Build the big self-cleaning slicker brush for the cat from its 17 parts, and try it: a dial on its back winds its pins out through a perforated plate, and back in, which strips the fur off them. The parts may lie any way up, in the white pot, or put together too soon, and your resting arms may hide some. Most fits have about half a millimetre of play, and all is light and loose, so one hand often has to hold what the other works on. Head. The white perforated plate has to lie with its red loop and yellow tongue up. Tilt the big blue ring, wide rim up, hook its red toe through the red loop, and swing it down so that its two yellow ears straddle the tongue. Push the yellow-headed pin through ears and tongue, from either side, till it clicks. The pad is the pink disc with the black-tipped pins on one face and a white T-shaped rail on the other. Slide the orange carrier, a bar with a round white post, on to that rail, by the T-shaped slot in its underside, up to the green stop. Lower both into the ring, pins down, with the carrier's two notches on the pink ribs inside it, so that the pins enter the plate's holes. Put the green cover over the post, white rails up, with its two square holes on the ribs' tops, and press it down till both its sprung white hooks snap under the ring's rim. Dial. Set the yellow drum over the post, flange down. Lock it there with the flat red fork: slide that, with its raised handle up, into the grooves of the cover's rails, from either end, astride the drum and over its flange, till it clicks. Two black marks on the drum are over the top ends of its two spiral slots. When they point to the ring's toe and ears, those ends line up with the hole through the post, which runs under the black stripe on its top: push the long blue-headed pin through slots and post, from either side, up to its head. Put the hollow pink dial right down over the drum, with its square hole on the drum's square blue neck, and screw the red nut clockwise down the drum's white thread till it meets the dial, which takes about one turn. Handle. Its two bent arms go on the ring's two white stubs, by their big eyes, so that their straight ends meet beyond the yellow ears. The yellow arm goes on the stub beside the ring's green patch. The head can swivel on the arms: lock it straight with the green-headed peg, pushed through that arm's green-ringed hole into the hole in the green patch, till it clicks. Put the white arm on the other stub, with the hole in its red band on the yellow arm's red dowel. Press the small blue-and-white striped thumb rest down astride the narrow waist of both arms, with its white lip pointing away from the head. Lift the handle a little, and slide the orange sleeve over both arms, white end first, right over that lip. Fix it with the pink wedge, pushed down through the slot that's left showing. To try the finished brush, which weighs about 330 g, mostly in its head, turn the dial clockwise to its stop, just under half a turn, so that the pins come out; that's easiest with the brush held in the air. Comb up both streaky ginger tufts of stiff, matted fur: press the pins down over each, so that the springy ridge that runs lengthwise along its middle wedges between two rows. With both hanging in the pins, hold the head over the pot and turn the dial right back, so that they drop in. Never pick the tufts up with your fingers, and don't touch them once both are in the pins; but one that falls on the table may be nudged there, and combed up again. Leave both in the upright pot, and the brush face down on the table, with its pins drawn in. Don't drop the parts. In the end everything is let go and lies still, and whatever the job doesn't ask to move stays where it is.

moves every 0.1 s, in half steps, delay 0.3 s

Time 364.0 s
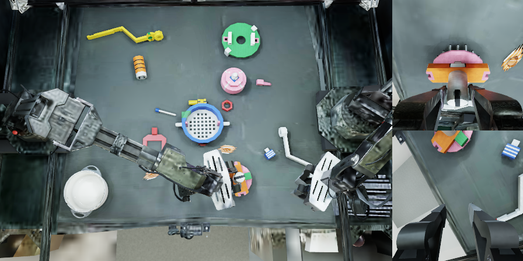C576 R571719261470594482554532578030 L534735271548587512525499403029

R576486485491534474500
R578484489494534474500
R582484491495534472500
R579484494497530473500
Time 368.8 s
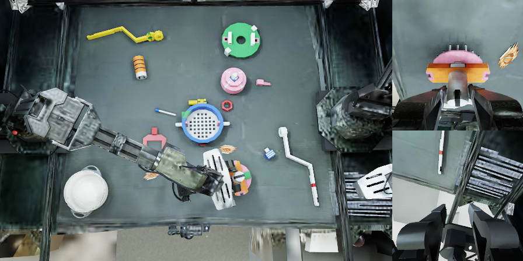C576 R606706260498598479596508527030 L533728272546588513527500404029

R503508495 L498472530478458500490
R503508495 L497482529478458500490
R503508495 L497482529477458498490
R502506494 L498482528478458500490
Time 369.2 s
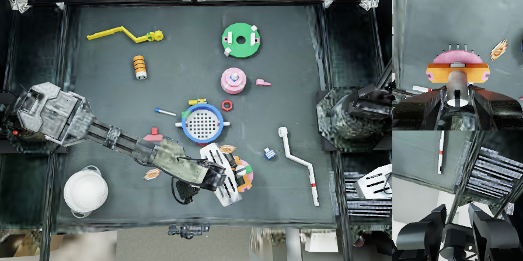C576 R606706260498598479596508527030 L532721275542590513546491412029

R503508495 L496480527478458500490
R503508495 L496482527478456500490
R502508494 L495484525478456500490
R502508494 L496482524478456500490
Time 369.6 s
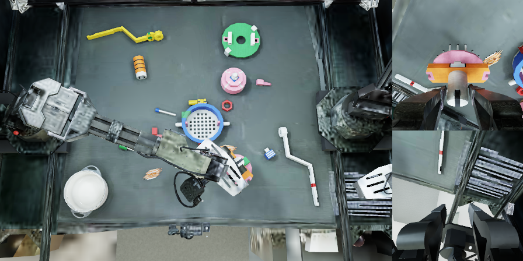C576 R606706260498598479596508527030 L531721280537592512567482428029

R503508495 L496482524480458501490
R503508495 L496480524481458499490
R502508494 L494484523481456499490
R502508494 L495482521481456499490
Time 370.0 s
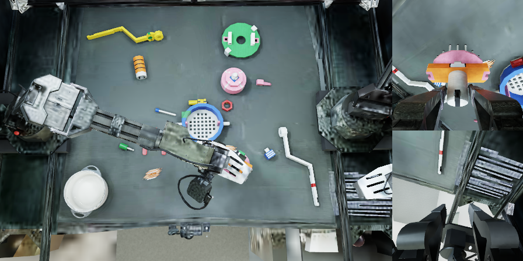C576 R606706260498598479596508527030 L530722284532594510584477451029

R503508495 L492484522480456501490
R503508495 L494482523480456501490
R503508495 L492480522480456501490
R502506494 L494478520481456499490
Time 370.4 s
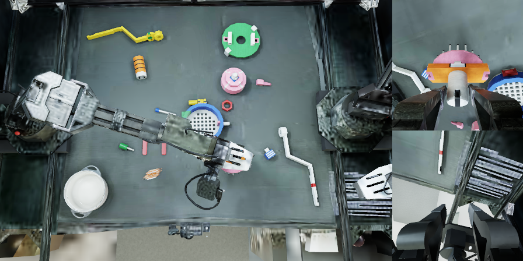C576 R606706260498598479596508527030 L528722288528596509594475477029

R502506494 L494480520483456500490
R503506495 L495478518483456500490
R502508494 L493478517483456500490
R502506494 L495478518483456500490
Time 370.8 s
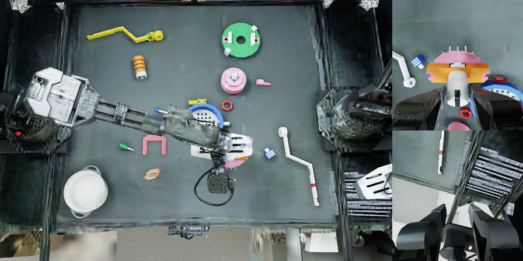C576 R606706260498598479596508527030 L526723292523597505597477506029

R503506495 L495478518483456500490
R503508495 L494478515483456500490
R503508495 L494478515484456501490
R503508495 L491476516483456503490
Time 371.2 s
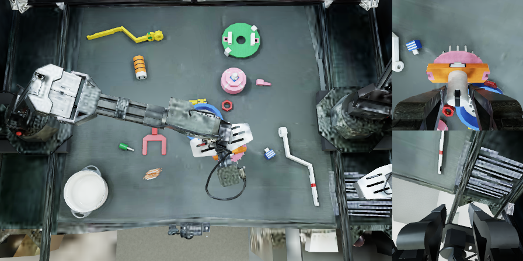C576 R606706260498598479596508527030 L524723295519598502592481533029

R502508494 L493476514483456503490
R502506494 L494478513484456501490
R503506495 L498478511488472499490
R502504497 L498476506491476499490
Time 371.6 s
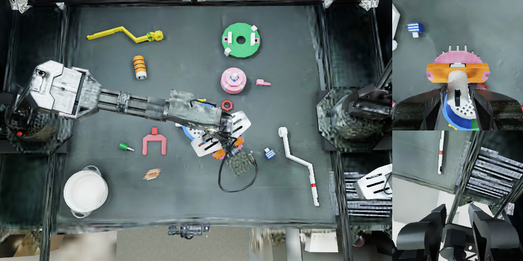C576 R606706260498598479596508527030 L522723297515599498581489558029

R502504497 L495476507490472500490
R503504495 L497476505490472500490
R502504497 L496476509490470500490
R502504497 L498474511490468500490
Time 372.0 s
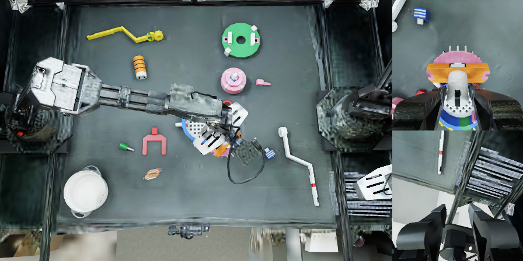C576 R606706260498598479596508527030 L520723299513599495569495572029

R502504497 L499474509490472500490
R502504497 L501476506492484497490
R502504497 L502480501495492497490
R503504495 L504480498498496496490
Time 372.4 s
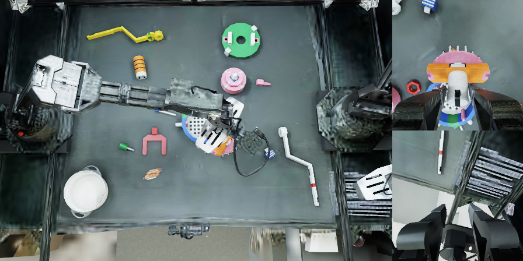C576 R606706260498598479596508527030 L519722300511599492555501584029

R502504497 L503482499
R502504497 L503480499
R503504495 L506482499
R502504497 L503480499
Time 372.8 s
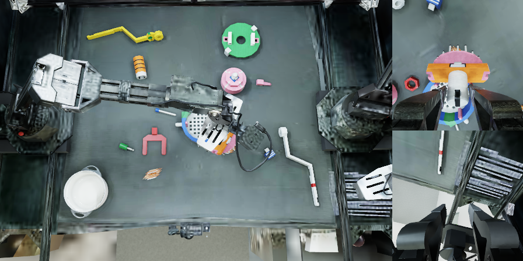C576 R606706260498598479596508527030 L519722301510599491552502585029

R502504497 L504480498
R503504495 L504484498
R502504497 L504482498
R502506497 L504482498
R502504497 L504484498
R504504498 L504482501
R502504497 L504482498
R502504497 L503482499
R502504497 L504482501
R502504497 L503484499
R502504497 L504484498
R502504497 L504484498
R502504497 L504484498
R502504497 L503486499
R502504497 L503486499
R502504497 L503488499
R502504497 L501490498
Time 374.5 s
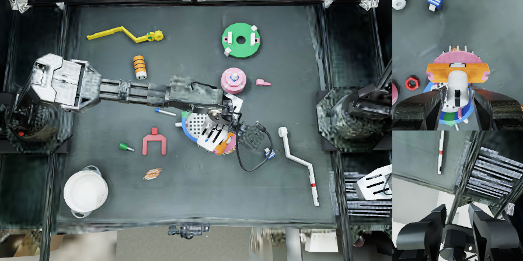C576 R606706260498598479596508527030 L519721301511599491552502585029

R502504497 L502490501
R502504497 L499488504496484499490
R504504498 L493488507491470503490
R502504497 L492486512487460505490
R502504497 L490488515487458508490
R502504497 L490490515486456510490
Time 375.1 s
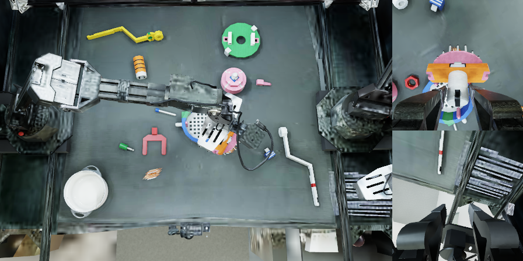C576 R606706260498598479596508527030 L519720301511599489545504589029

R502504497 L490488510486458510490
R502504497 L490488510489458509490
R502504497 L493486510489458509490
R502504497 L494486508489458509490
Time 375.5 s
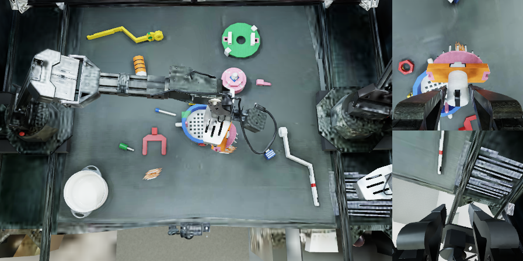C576 R606706260498598479596508527030 L517719303509598484518514597029

L493484510488458511490
L492486512488458511490
L491486513488458511490
L493484510488458511490
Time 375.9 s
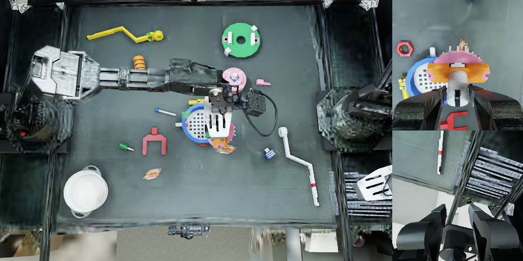C576 R606706260498598480596507527030 L515718304507598479491521597029

L492484509489458512490
L492482509489460512490
L492482509489460512490
L494482508489460512490
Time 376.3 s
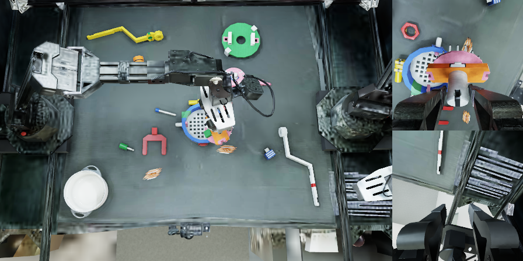C576 R606706259498598480596507527030 L514717306505596474463526589029

L495480511489458512490
L493480510488458514490
L493480510490460515490
L495480511490460515490
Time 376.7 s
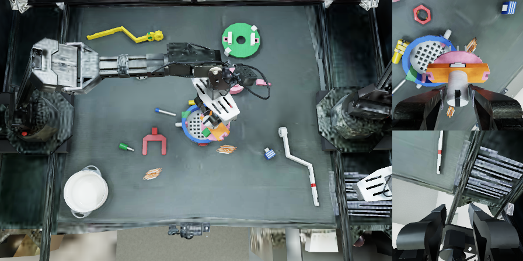C576 R606706259498598480596507527030 L513715307504595469439527575029

L494480508490460515490
L494482508490460515490
L493480510489460516490
L493480510489460516490
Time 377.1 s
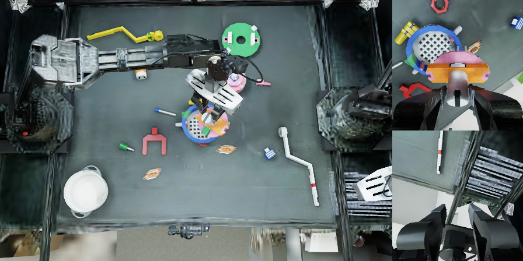C576 R606706259498598480596507527030 L512713309503593464419524554029

L493480510490460518490
L492480512490462518490
L493480510489462519490
L494484513489460519490
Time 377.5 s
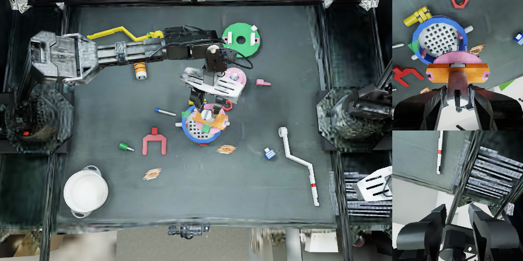C576 R606706259498598480596507527030 L511710311503591459406517530029

L493488510489462519490
L494512508491472513490
L492530504494484508490
L492540502495490507490
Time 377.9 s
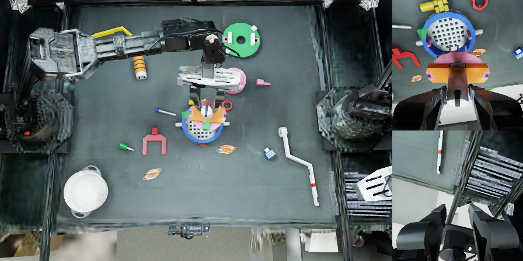C576 R606706259498598480596507527030 L511708313504589454400507505029

L493538500497492505490
L492530497497496505490
L493528500
L494526498
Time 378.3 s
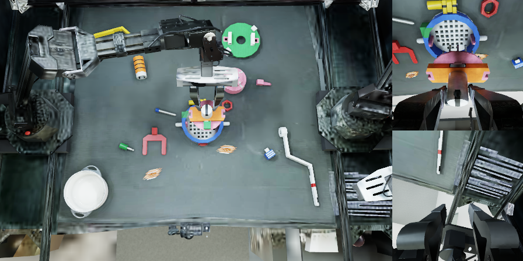C576 R606706259498598480596507527030 L510712313505588452400504497029

L494526498
L492528497
L492530497
L491532499
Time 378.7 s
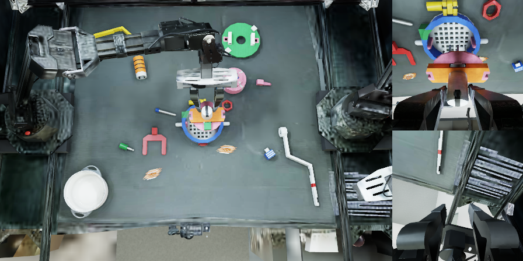C576 R606707259498598480596507527030 L511714314506588452400504496029

L491532499
L491530499
L491526499498500506490
L491524499498500506490
